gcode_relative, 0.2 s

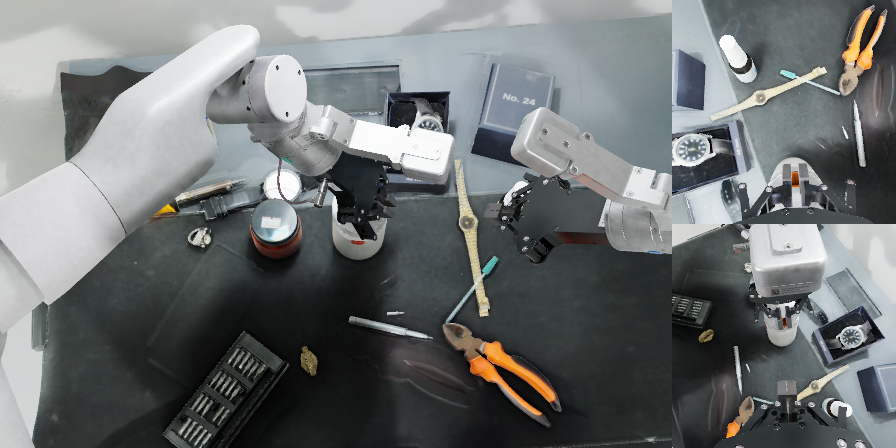R 373 -165 238, 32 63 -71, 89 -45 1, 0. L 429 -63 133, -18 -50 -85, -94 34 0, 6. Camera 113 21 1066, 31 -3 -95, -10 -100 0

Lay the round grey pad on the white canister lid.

T2 G91 G1 X-0.7 Y1.2 Z-11.3 A0.1 B-0.1 C0.2 S0.0
